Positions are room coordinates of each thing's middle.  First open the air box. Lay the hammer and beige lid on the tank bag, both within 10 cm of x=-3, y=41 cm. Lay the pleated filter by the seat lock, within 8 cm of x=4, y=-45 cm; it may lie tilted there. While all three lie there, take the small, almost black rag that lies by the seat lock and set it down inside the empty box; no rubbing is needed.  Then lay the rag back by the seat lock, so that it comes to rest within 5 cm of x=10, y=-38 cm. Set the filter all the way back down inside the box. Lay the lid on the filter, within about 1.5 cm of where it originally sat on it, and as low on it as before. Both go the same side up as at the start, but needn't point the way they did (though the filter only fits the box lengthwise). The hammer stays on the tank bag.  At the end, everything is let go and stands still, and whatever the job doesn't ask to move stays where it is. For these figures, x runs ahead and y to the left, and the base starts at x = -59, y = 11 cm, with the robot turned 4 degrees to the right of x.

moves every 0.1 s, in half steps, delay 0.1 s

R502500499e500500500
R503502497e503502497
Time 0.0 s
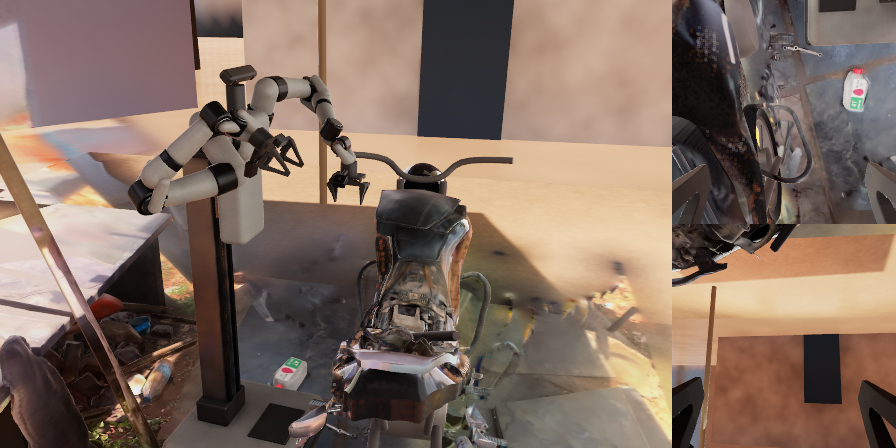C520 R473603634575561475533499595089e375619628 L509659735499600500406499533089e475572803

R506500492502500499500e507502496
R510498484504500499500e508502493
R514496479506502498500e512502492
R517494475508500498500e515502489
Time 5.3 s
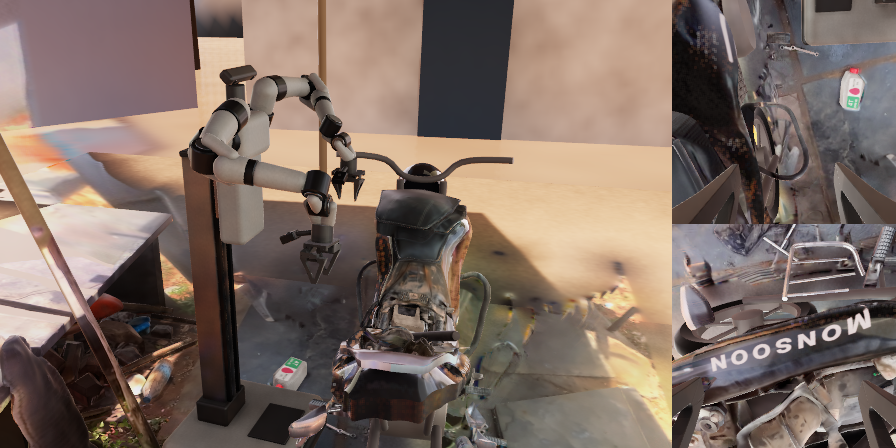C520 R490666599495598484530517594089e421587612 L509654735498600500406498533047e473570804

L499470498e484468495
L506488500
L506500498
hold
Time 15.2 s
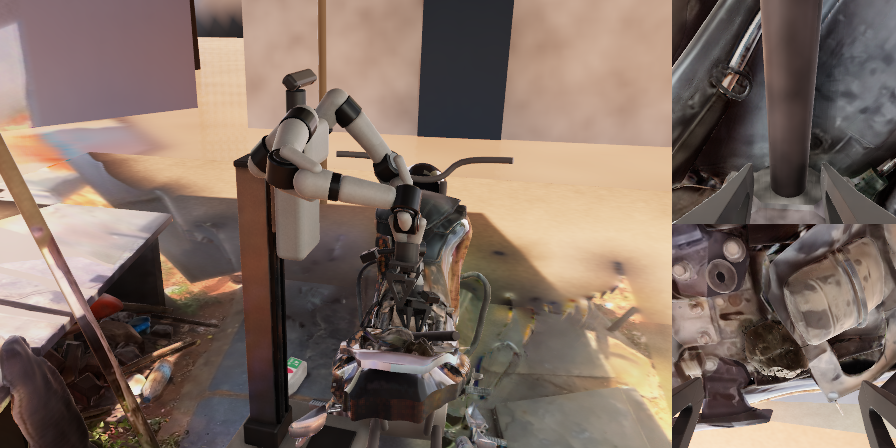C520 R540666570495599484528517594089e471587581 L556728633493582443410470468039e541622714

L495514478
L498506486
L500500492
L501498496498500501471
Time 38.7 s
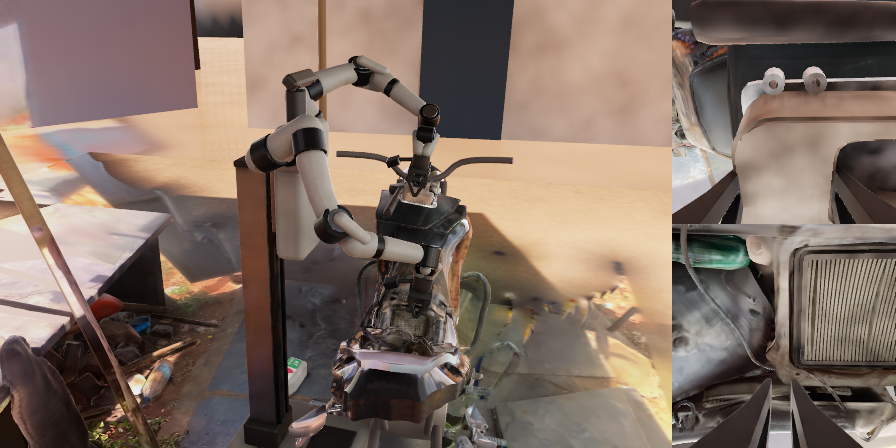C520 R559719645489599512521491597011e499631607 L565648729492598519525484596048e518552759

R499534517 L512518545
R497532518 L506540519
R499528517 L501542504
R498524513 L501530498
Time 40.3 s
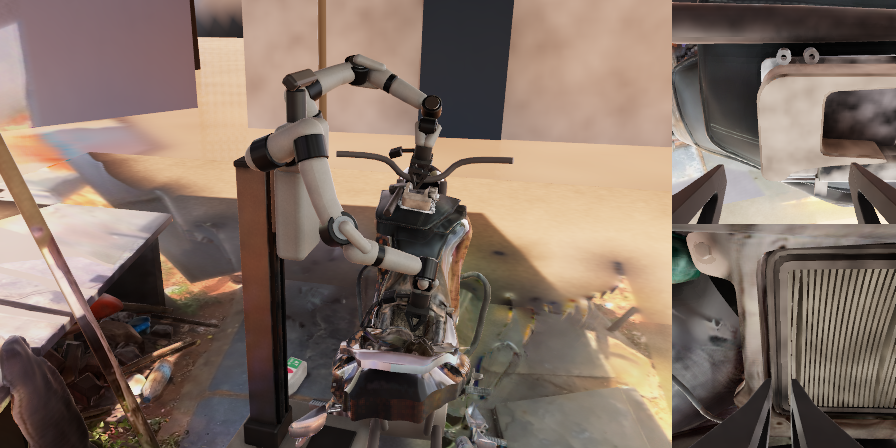C520 R559733651489599512521491597011e502638616 L568640734491598518524485596071e515550761

R499506502 L506472498
R499504502 L503478497
R499504502 L504480499
R498504501 L504482499
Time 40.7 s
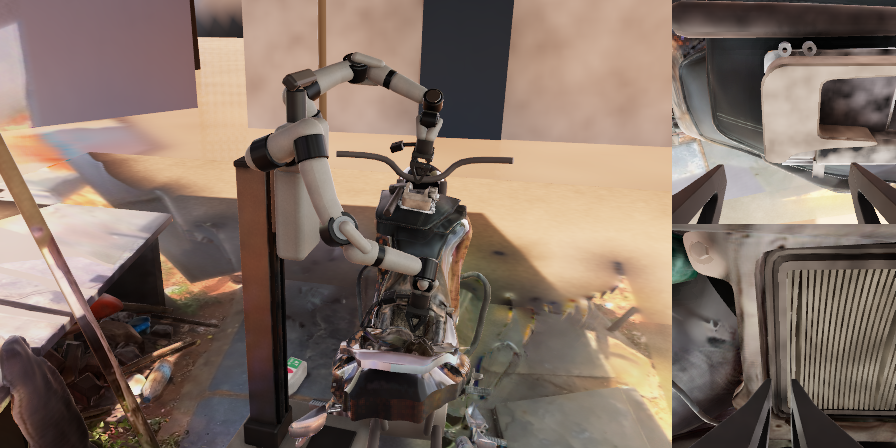C520 R559734651490599512521491597011e502638616 L569636733492598518524485596071e514549760

R496504501 L502484499
L502486499
L502486501
R500502500 L502486501
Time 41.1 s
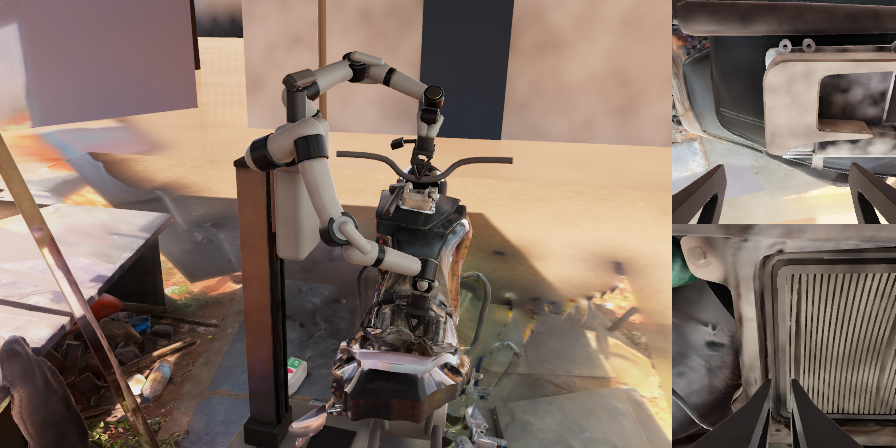C520 R558734651489599512521490597011e502638616 L569634733492598518524485596071e514548759

L502490499
L500494500
L501496502
L501496502
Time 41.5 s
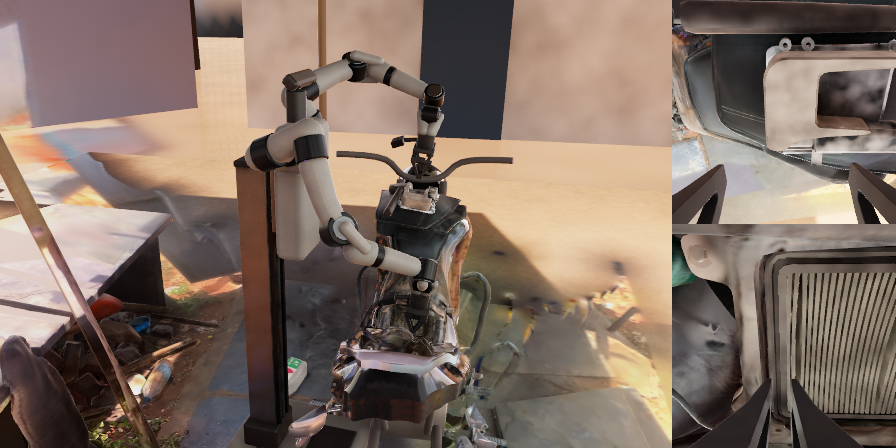C520 R558734651489599512521490597011e502638617 L569633733492598518524485596071e514547759

hold
hold
hold
hold
hold
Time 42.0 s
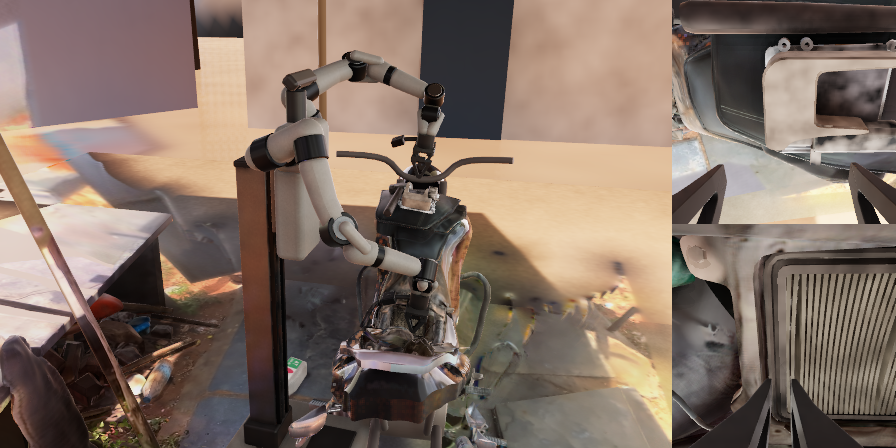C520 R558734651489599512521490597011e502638617 L569632733492598518524485596071e514547759

hold
R496504501502500499500
R491508505504500501500
R490508503
R490508501
R492510500502500499500
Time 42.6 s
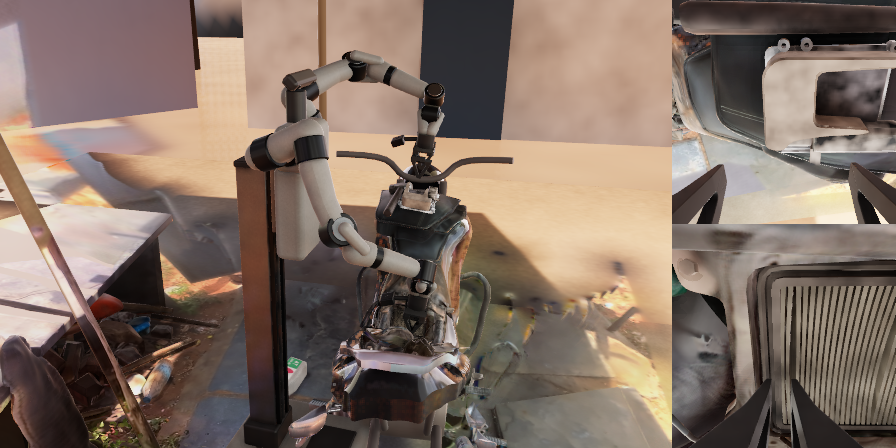C520 R557736652489598514521488597011e501639617 L569632733492598518524485596071e514547759

R492508502
R494510500
R495514497
R498512499
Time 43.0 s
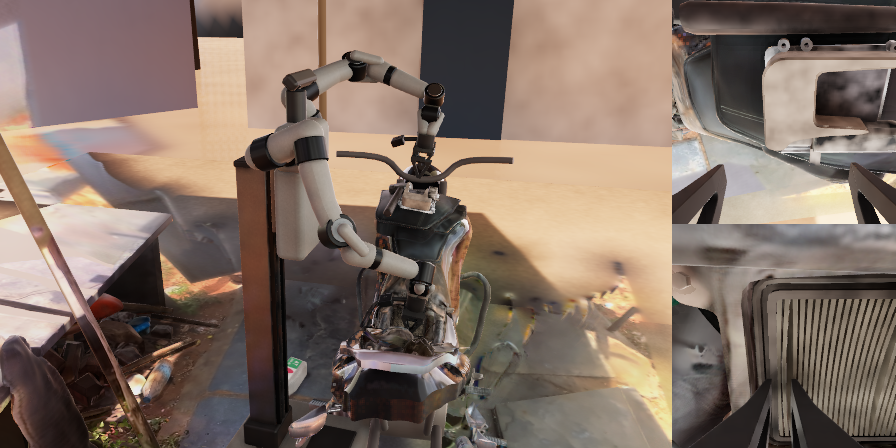C520 R556737653489598516520486597011e501640617 L569632733492598518524485596071e514547759

R500500500500500500500
R500500500
R498500501
R498498499
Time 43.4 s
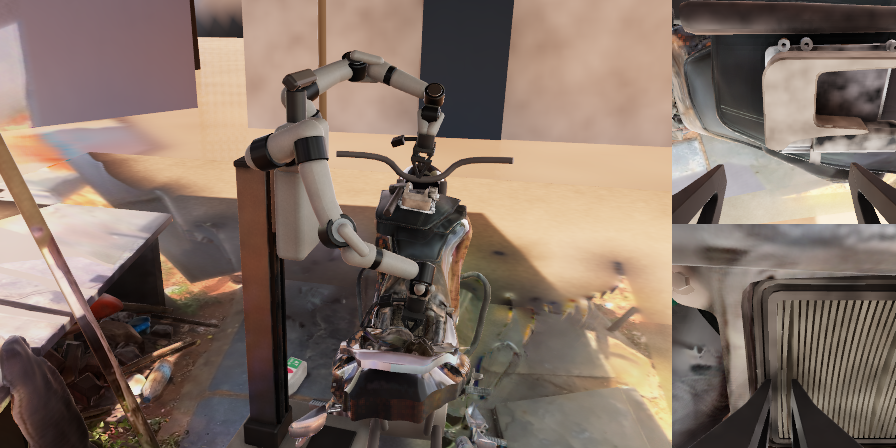C520 R556737653489598516520486597011e501640617 L569632733492598518524485596071e514547758

R498498499
R496500495
R496502495
R496502495
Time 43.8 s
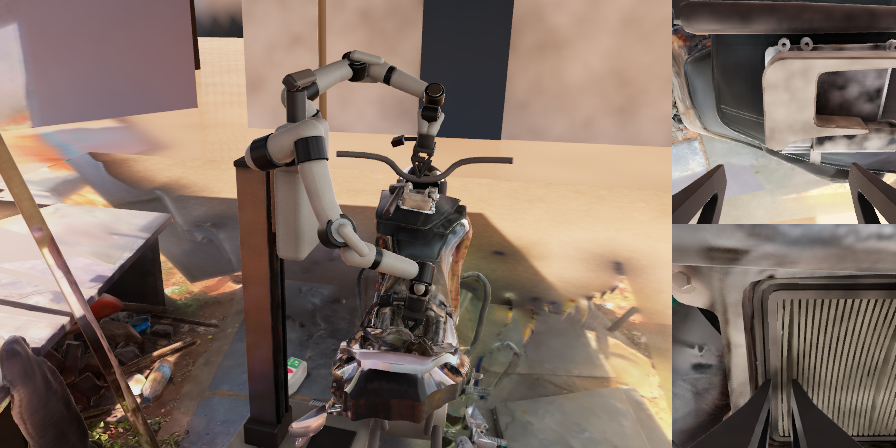C520 R556736653489598516520486597011e500640617 L569632733492598518524485596071e514547758

R497502497
R496494495
R498486492
R497488490496498501500
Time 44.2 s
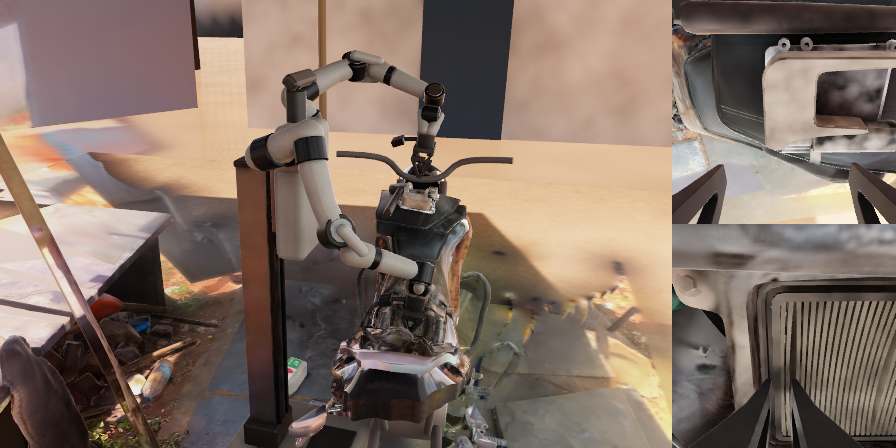C520 R555736652489598516521486597011e500639616 L569632733492598518524485596071e514547758

R496492487494496502500
R497492490496496501500
R500492494
R501496498
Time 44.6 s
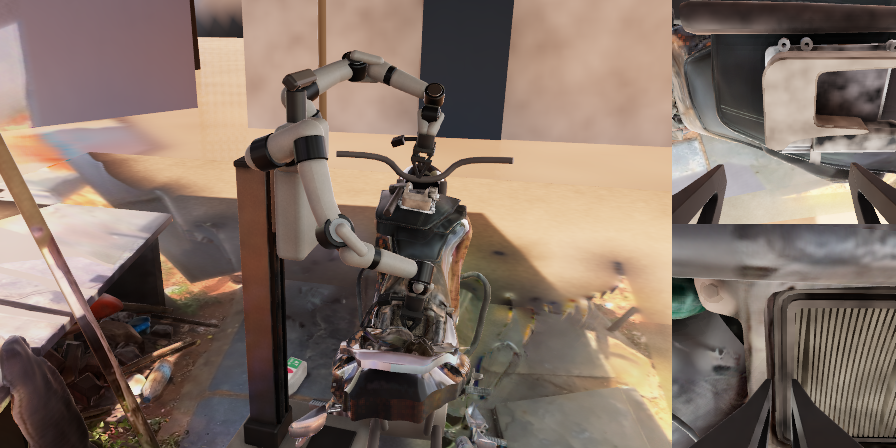C520 R554735651488598514520489597011e499639615 L569632733492598518524485596071e514547758

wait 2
R502496501
R502496499
R505492503499498498500
R506490505
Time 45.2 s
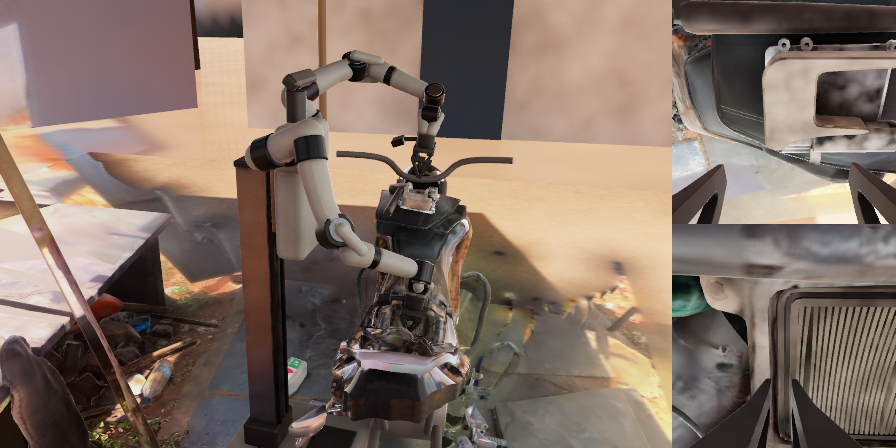C520 R554734650488598513519490598011e499639614 L569632733492598518524485596071e514547758

R506490505502498499500
R504502501
R503510503
R502514506
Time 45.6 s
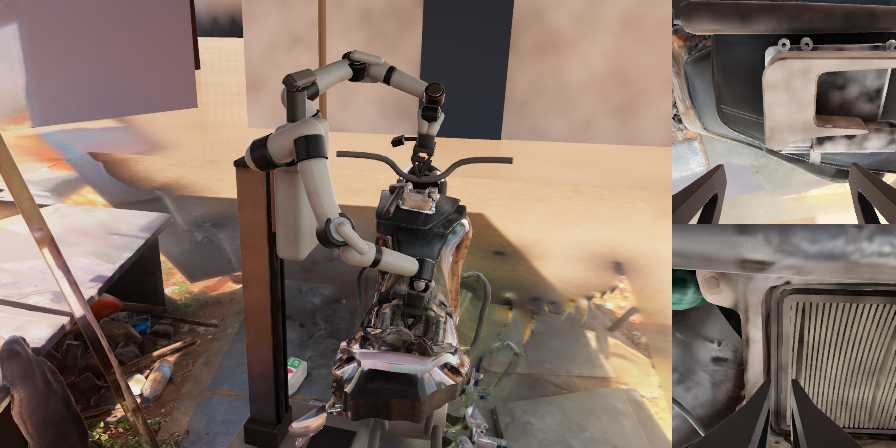C520 R555734651488598513518489598011e500638614 L569632733492598518524485596071e514547758

R502512506
R501510504
R499512504
R499514504
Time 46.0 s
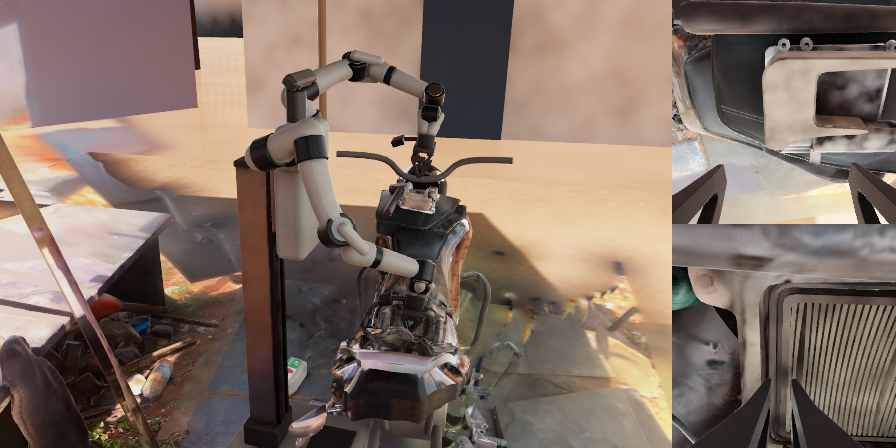C520 R555736651488598513518489598011e500639616 L569632733492598518524485596071e514547758

R499510504
R500512506
R501514504
R501512504
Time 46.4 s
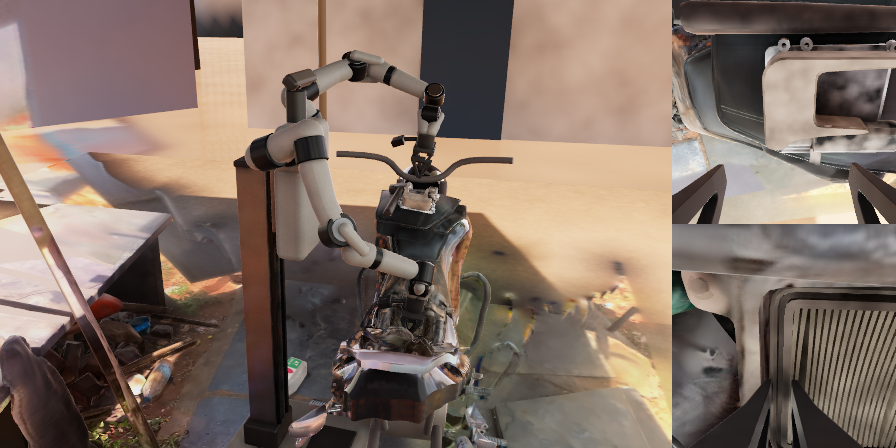C520 R555738652488598513517489598011e501639617 L569632733492598518524485596071e514547758

R499506504
R503502503
hold
R503502503
hold
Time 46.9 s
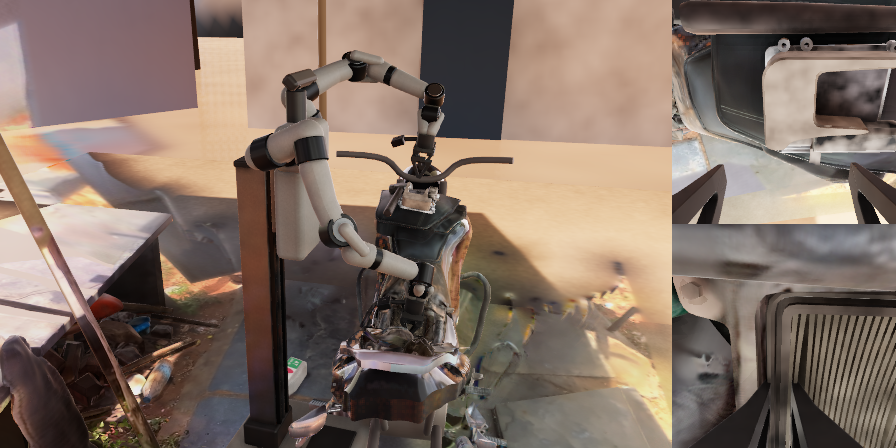C520 R555739652488598513518489598011e501640618 L569632733492598518524485596071e514547758

hold
R500502500499500498488
R500500500499500498489
hold
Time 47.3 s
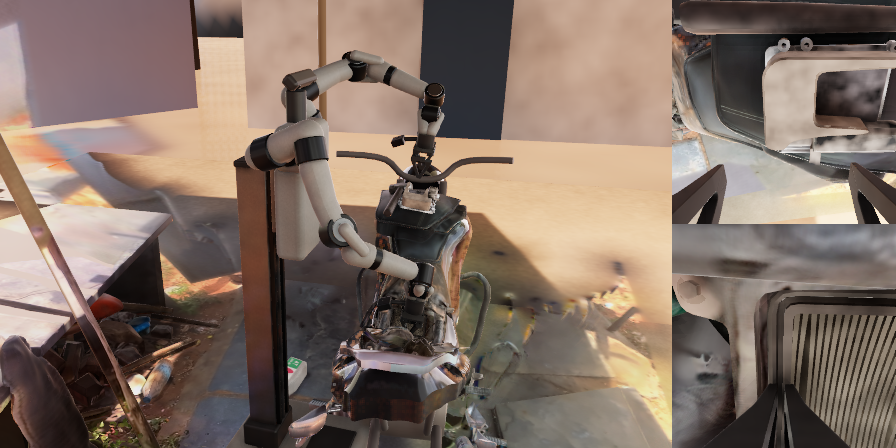C520 R555739652488598514518489598002e501640618 L569632733492598518524485596071e514547758

hold
hold
hold
R499492498498500501499
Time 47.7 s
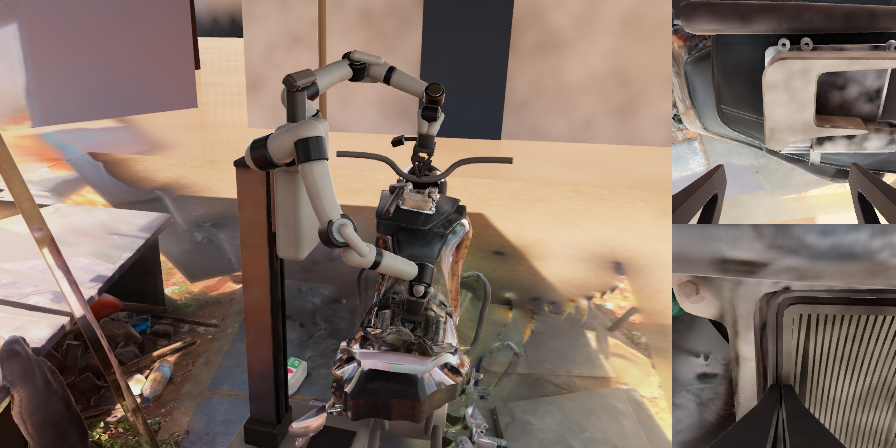C520 R555739652489598514518489598002e501640618 L569632733492598518524485596071e514547758

R501482498496500501499
R503470495490498501499
R503464495488496502499
R507458488484494503499
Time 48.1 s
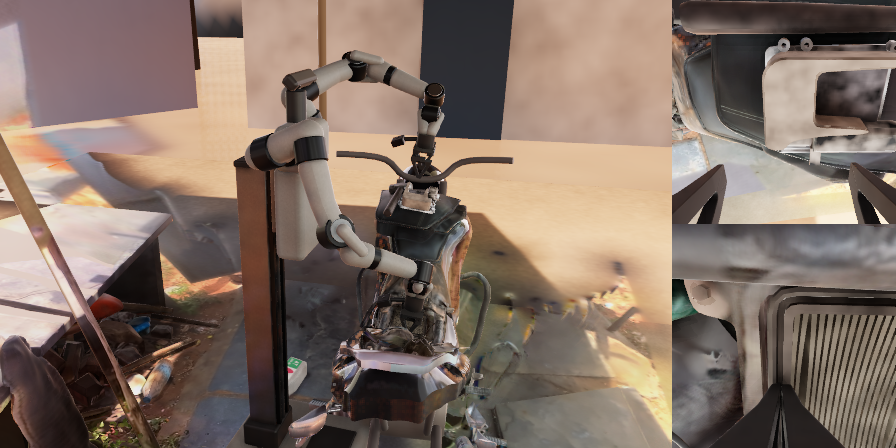C520 R554735651488599507519495598001e500639616 L569632733492598518524485596071e514547758

R505458482478494505499
R499470463482496503499
R496480447490496501499
R494492454494498502499
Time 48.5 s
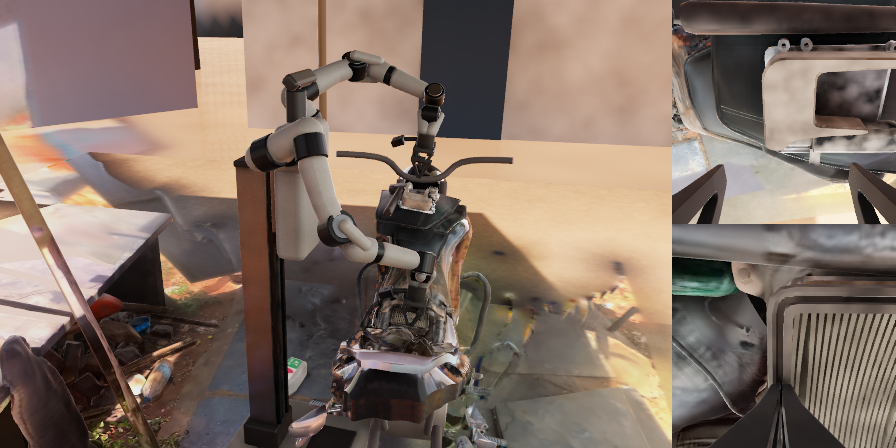C520 R554730645485599496516506598001e500636613 L569632733492598518524485596071e514547759

R497484463
R499476471498498501499
R502476464
R500484473
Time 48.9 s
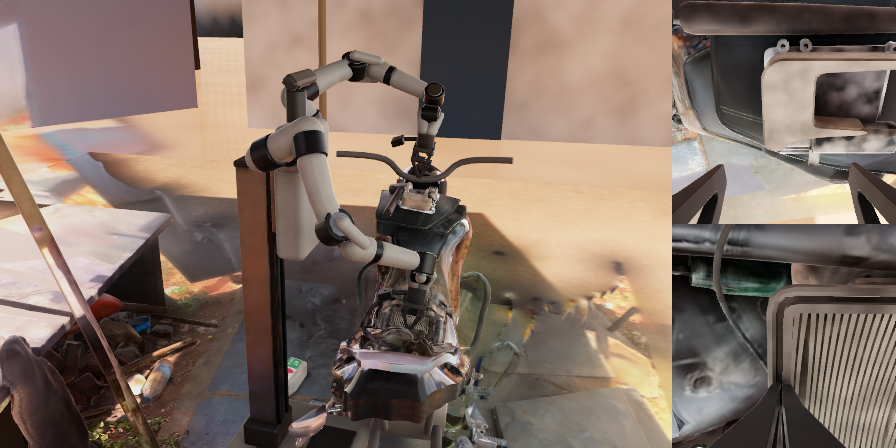C520 R554727638485599494517509598001e499633609 L569632733492598518524485596071e514547759

R502468480
R505452482
R509462481
R507482489
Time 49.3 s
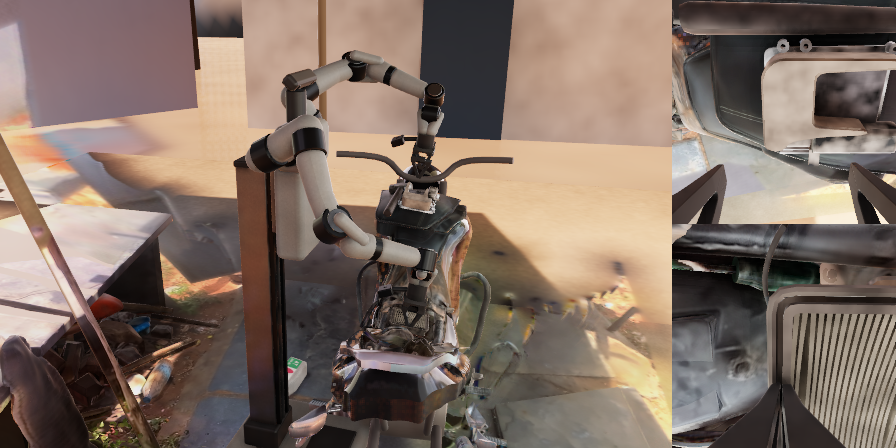C520 R554722635485599494517509598001e498630605 L569632733492598518524485596071e514547759

R502494499
R499496504
R499496504
R499496504
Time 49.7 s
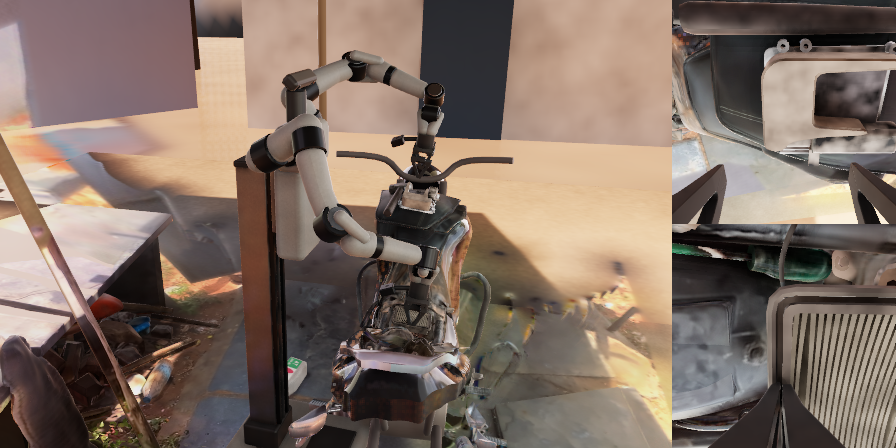C520 R555721634485599493516509598001e498629605 L569632733492598518524485596071e514547759

R501498502
R501498502
hold
hold
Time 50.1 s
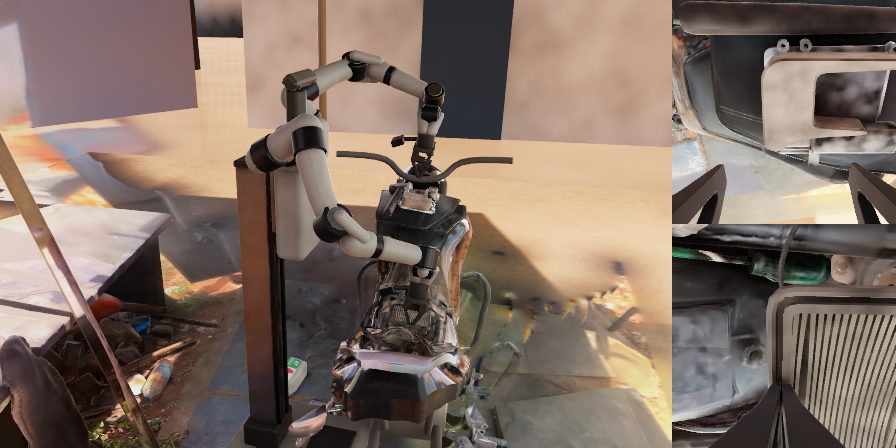C520 R554721634485599494516509598002e497628603 L569632733492598518524485596071e514547759

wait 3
R494482481498500499499
R488464462
R486444427495502497499
R486432404493502496498
R482426399493502496498
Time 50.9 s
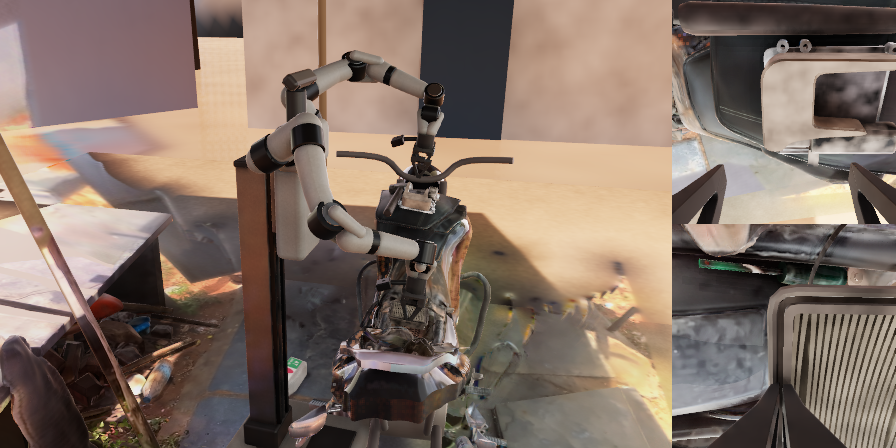C520 R551710625486599493515509598002e493621597 L569632733492598518523485596071e514547759

R477428404493502498498
R477428409495500497498
R480426412495500497498
R480426412497502497498
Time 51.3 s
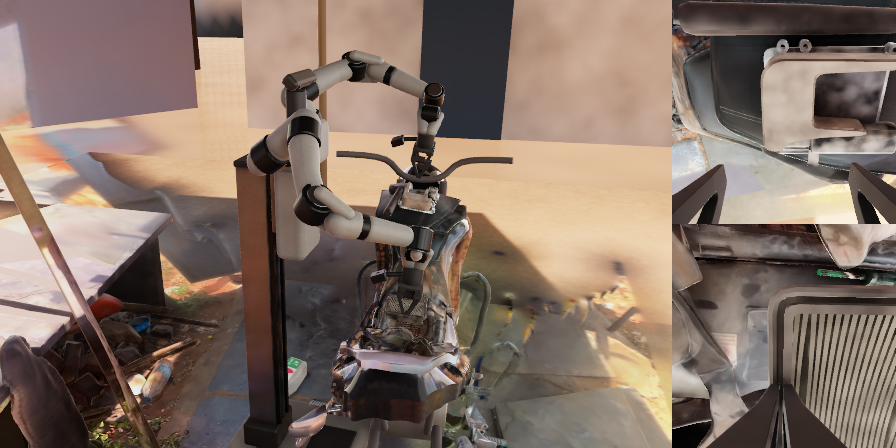C520 R546698609487599489514513598002e486610588 L569632733492598518523485596071e514547759

R483424411496504495498
R483424409496504495498
R482428413496502495498
R483442424496502495498
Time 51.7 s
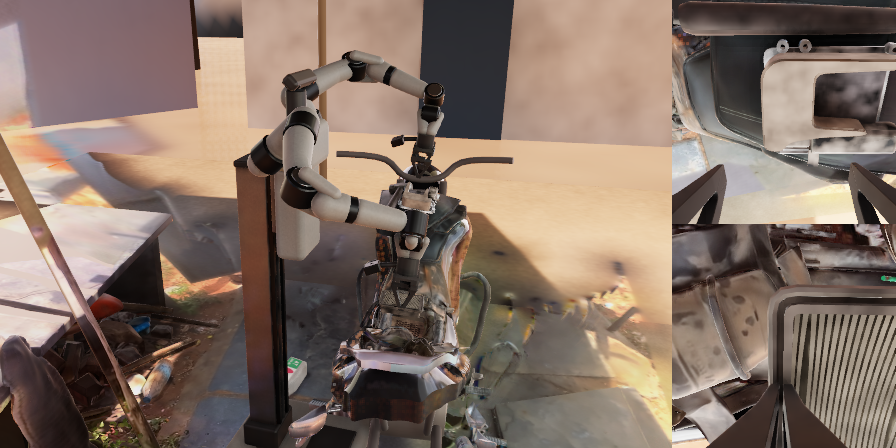C520 R541682591489599487515514598002e478598583 L569632733492598518523485596071e514547759

R484454432494500495498
R480466435493500496498
R480468435494502495498
R478472434495502497498
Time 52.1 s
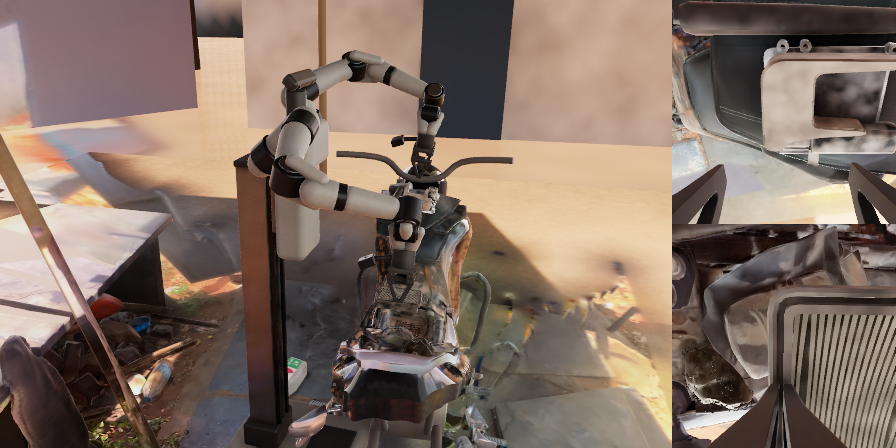C520 R538673579492599485516516597002e472592581 L569632733492598518524485596071e514547759

R471478433493502498498
R472482435493500498498
R471484433493500498498e474476497
R471486431493502498498e475474499
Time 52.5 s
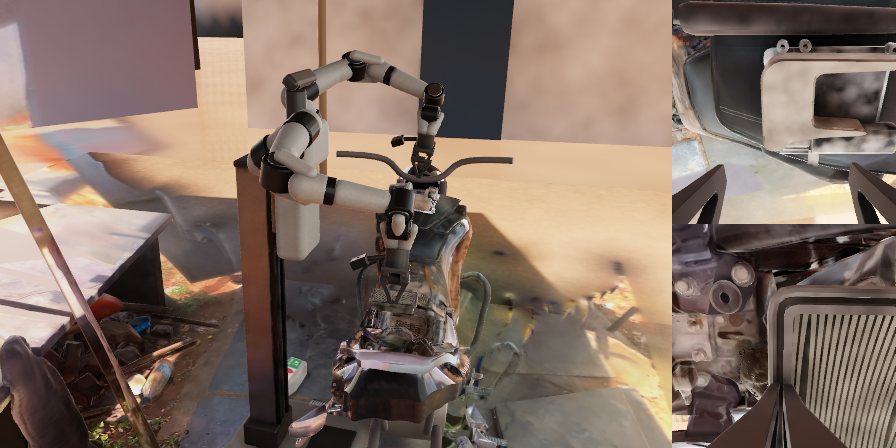C520 R532670567493598481515520597002e467588580 L569632733492598518524485596071e514547759

R473482431493502496498
R478478427488502493498
R473488431488502495498
R470500434482502497498
